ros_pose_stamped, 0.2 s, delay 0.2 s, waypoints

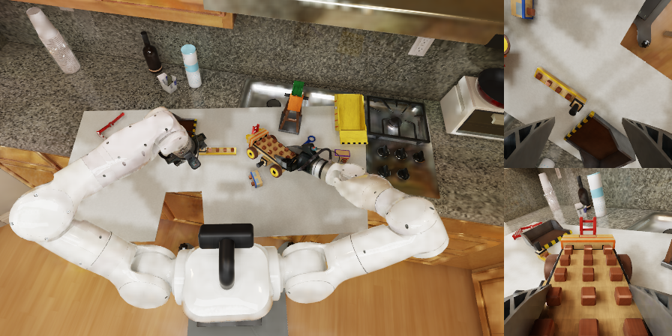R 469 -197 134, 63 69 -36, 65 -72 -25, 77. L 418 137 223, 33 -5 -94, -52 83 -22, 66. Camera -117 -39 1085, 48 -3 -88, -3 -100 2
right_pose: {position: {x: 0.4686, y: -0.1973, z: 0.1342}, orientation: {x: -0.791, y: -0.230, z: -0.482, w: 0.298}}
right_gripper: {position: 0.0775}
left_pose: {position: {x: 0.4176, y: 0.1371, z: 0.2235}, orientation: {x: -0.286, y: 0.943, z: -0.072, w: 0.152}}
left_gripper: {position: 0.0662}

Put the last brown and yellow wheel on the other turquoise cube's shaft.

right_pose: {position: {x: 0.4732, y: -0.2091, z: 0.1209}, orientation: {x: -0.772, y: -0.239, z: -0.535, w: 0.245}}
right_gripper: {position: 0.0362}
left_pose: {position: {x: 0.4180, y: 0.1371, z: 0.2249}, orientation: {x: -0.287, y: 0.942, z: -0.074, w: 0.154}}
left_gripper: {position: 0.0672}
